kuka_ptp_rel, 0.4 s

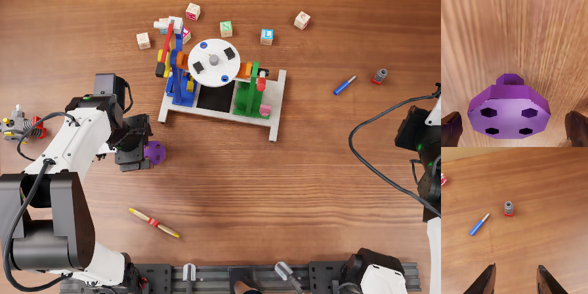R joints -18 55 48 -32 -1 0, 298 -341 237, 76 -23 -61, -29 -96 0, 31. L joints 0 99 59 -49 14 -92, 292 210 51, 3 -26 -96, 100 4 2, 79. Camera 37 35 886, 30 0 -95, -1 -100 -1

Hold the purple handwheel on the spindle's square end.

L: PTP_REL {A1 -0.30, A2 0.53, A3 -1.38, A4 2.39, A5 -0.02, A6 -0.60}
L: GRIP(79.9)
